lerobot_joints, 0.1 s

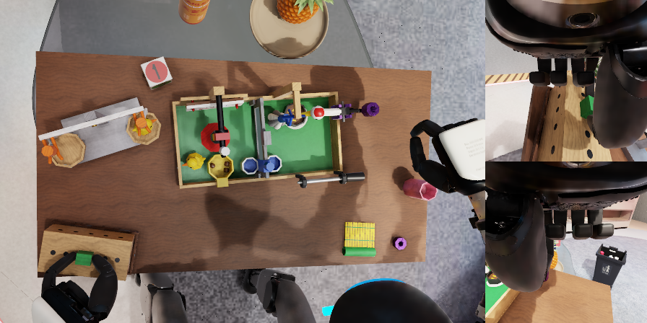R joints -25 -69 -35 12 -37 -38 14, 335 -261 306, 39 12 -91, -88 -24 -41, 0, tips -29 -91 196, -27 -106 209, -11 -72 124, 12 -75 124, 33 -86 130. L joints 21 32 -4 -24 -29 3 50, 106 328 243, 70 -8 -71, 11 99 1, 26, tips 4 81 199, 4 124 206, 10 76 122, 32 81 120, 54 87 122. Camera 314 189 1016, -4 -18 -98, 3 -98 18
{"right_j1.pos": -25.0, "right_j2.pos": -69.5, "right_j3.pos": -34.6, "right_j4.pos": 12.2, "right_j5.pos": -37.5, "right_j6.pos": -38.4, "right_j7.pos": 14.2, "right_grip.pos": 0, "right_thumb_x.pos": -29.1, "right_thumb_y.pos": -91.2, "right_thumb_z.pos": 196.3, "right_index_x.pos": -26.6, "right_index_y.pos": -105.5, "right_index_z.pos": 208.6, "right_middle_x.pos": -11.0, "right_middle_y.pos": -71.5, "right_middle_z.pos": 124.2, "right_ring_x.pos": 12.1, "right_ring_y.pos": -75.4, "right_ring_z.pos": 124.0, "right_little_x.pos": 32.5, "right_little_y.pos": -85.6, "right_little_z.pos": 130.3, "left_j1.pos": 21.2, "left_j2.pos": 32.1, "left_j3.pos": -3.9, "left_j4.pos": -23.7, "left_j5.pos": -28.5, "left_j6.pos": 3.1, "left_j7.pos": 49.8, "left_grip.pos": 25, "left_thumb_x.pos": 3.5, "left_thumb_y.pos": 81.2, "left_thumb_z.pos": 198.6, "left_index_x.pos": 4.3, "left_index_y.pos": 124.3, "left_index_z.pos": 206.5, "left_middle_x.pos": 9.9, "left_middle_y.pos": 76.1, "left_middle_z.pos": 121.9, "left_ring_x.pos": 32.2, "left_ring_y.pos": 80.5, "left_ring_z.pos": 120.1, "left_little_x.pos": 53.6, "left_little_y.pos": 86.6, "left_little_z.pos": 121.7}

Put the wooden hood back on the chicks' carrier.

{"right_j1.pos": -25.0, "right_j2.pos": -69.5, "right_j3.pos": -34.6, "right_j4.pos": 12.2, "right_j5.pos": -37.5, "right_j6.pos": -38.4, "right_j7.pos": 14.2, "right_grip.pos": 0, "right_thumb_x.pos": -29.1, "right_thumb_y.pos": -90.5, "right_thumb_z.pos": 196.7, "right_index_x.pos": -26.6, "right_index_y.pos": -104.7, "right_index_z.pos": 208.2, "right_middle_x.pos": -11.0, "right_middle_y.pos": -71.6, "right_middle_z.pos": 124.1, "right_ring_x.pos": 12.1, "right_ring_y.pos": -75.5, "right_ring_z.pos": 123.8, "right_little_x.pos": 32.5, "right_little_y.pos": -85.6, "right_little_z.pos": 130.3, "left_j1.pos": 21.1, "left_j2.pos": 32.3, "left_j3.pos": -4.2, "left_j4.pos": -23.7, "left_j5.pos": -28.5, "left_j6.pos": 3.3, "left_j7.pos": 49.6, "left_grip.pos": 0, "left_thumb_x.pos": 3.5, "left_thumb_y.pos": 80.8, "left_thumb_z.pos": 198.7, "left_index_x.pos": 4.3, "left_index_y.pos": 123.6, "left_index_z.pos": 206.2, "left_middle_x.pos": 9.9, "left_middle_y.pos": 76.1, "left_middle_z.pos": 121.8, "left_ring_x.pos": 32.2, "left_ring_y.pos": 80.5, "left_ring_z.pos": 120.1, "left_little_x.pos": 53.6, "left_little_y.pos": 86.6, "left_little_z.pos": 121.6}
